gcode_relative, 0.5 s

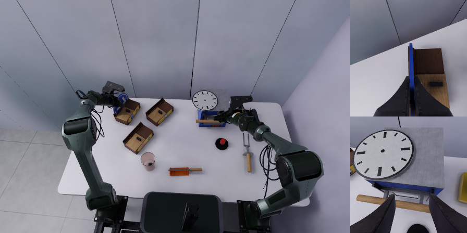R 419 -190 187, 67 21 -71, 22 -97 -9, 47. L 524 374 122, 58 -21 -79, -36 -93 -1, 5. Camera -146 17 981, 56 3 -83, 5 -100 0

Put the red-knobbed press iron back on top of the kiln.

T1 G91 G1 X-75.2 Y-22.6 Z-82.7 A-4.7 B-0.9 C2.1 S48.0
T2 G91 G1 X0.1 Y0.0 Z-2.6 A0.1 B-0.1 C0.2 S28.4
